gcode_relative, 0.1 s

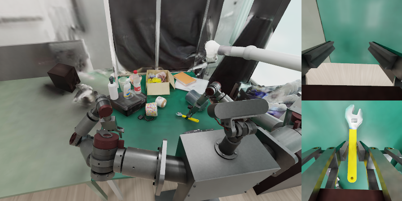R 500 -128 47, 19 24 -95, 81 -59 2, 21. L 306 464 149, -2 0 -100, -2 -100 0, 82. Camera -253 277 1004, 72 -9 -69, -13 -99 -1

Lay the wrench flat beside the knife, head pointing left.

T1 G91 G1 X-6.7 Y-6.9 Z0.0 A0.3 B-0.3 C5.0 S0.0
